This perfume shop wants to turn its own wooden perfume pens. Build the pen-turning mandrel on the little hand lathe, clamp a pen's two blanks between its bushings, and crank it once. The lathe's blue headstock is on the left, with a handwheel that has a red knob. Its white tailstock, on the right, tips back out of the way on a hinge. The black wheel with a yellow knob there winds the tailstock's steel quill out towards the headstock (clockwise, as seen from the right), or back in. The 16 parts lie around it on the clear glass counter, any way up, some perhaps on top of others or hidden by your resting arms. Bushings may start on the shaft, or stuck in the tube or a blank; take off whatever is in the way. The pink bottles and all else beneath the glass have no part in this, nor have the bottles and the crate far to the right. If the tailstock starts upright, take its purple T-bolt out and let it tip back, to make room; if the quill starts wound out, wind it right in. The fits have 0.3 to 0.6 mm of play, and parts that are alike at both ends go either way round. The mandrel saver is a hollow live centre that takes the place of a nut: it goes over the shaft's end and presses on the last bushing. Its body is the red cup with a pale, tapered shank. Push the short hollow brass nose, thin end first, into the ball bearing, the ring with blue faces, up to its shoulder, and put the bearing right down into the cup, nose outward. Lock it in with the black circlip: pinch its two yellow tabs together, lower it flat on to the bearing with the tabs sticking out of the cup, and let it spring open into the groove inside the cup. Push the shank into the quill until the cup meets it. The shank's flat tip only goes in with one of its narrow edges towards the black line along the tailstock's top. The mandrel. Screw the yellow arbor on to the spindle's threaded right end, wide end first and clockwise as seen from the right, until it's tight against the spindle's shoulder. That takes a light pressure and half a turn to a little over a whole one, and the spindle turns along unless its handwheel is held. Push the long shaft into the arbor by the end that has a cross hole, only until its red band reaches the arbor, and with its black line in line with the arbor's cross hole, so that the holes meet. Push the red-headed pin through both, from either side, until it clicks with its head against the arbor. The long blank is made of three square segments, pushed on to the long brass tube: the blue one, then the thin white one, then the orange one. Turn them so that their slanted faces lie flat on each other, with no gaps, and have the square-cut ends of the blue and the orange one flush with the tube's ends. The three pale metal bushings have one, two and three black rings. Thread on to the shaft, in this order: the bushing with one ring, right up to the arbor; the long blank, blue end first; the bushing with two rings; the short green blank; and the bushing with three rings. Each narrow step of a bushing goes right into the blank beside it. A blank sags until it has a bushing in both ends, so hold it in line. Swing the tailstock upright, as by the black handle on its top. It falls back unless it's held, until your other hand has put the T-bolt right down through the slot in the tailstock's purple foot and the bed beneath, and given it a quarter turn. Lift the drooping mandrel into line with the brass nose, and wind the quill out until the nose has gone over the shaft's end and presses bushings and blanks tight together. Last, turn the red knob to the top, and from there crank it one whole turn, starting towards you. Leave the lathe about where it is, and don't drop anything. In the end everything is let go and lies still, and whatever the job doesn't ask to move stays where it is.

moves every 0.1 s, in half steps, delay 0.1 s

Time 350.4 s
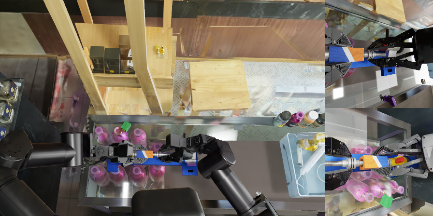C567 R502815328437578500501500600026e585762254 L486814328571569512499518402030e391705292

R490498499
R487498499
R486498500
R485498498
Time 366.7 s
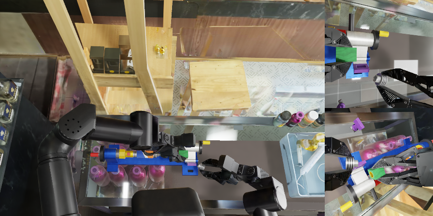C567 R546807313438574526535496593027e596753211 L526812327546589500499500400030e432701313

L471508502
L478502502
L489500502e486506497
L497498502e491506496
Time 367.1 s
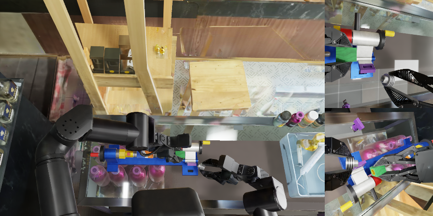C567 R546807313438574526535496593027e596753211 L523815327546589500500500400030e430702313

hold
hold
hold
hold
hold
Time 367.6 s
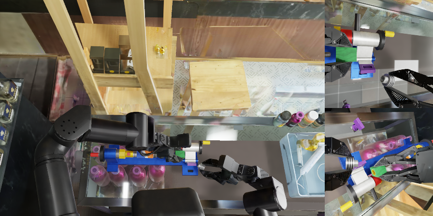C567 R546807313438574526535496593027e596753211 L523814327546589500500500400030e429703312

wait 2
L490500499
L481502500500500504490
L465502501
L457498503
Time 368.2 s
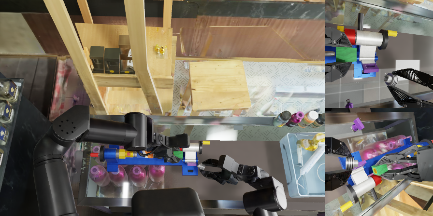C567 R546807313438574526535496593027e596753211 L520815327545589500499500400030e427703312

L446498504
L442498506
L450498503
L460498504
